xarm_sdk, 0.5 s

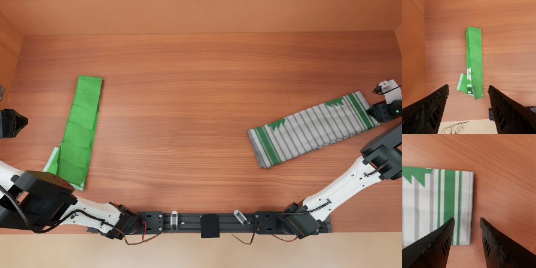R 390 -612 36, 38 7 -92, 36 -93 8, 45. L 257 513 288, 45 -4 -89, -7 -100 1, 62. Camera 12 12 890, 32 1 -95, 0 -100 -1
right.set_servo_cartesian([390.4, -612.1, 36.2, 175.1, -22.2, 23.1])
right.set_gripper_position(422)
left.set_servo_cartesian([256.8, 512.8, 288.0, 179.3, -26.8, -3.8])
left.set_gripper_position(582)

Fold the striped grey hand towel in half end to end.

right.set_servo_cartesian([389.6, -609.6, 28.3, 176.2, -23.2, 21.2])
right.set_gripper_position(433)
left.set_servo_cartesian([256.9, 512.8, 288.0, 179.4, -26.8, -3.8])
left.set_gripper_position(579)
